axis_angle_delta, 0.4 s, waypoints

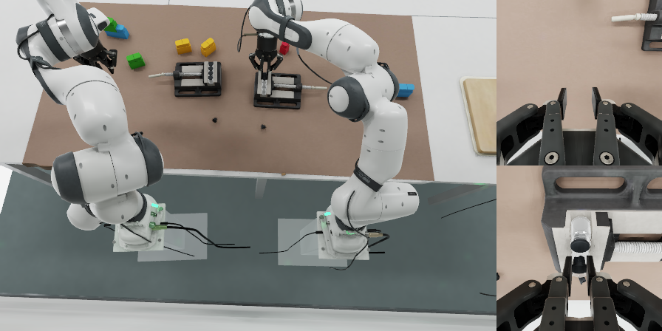R 527 -73 83, -48 1 -88, -1 -100 0, 18. L 417 475 244, 0 0 -100, 8 -100 0, 35. Camera -206 -27 1177, 31 0 -95, 4 -100 1

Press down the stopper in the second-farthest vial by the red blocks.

right position: -0.1 -0.1 -0.7; rotation: -0.37 -0.92 -0.13 0.2; gripper: 0.0
left position: 0.0 0.0 0.0; rotation: -0.05 -0.01 1.00 0.1; gripper: 3.4
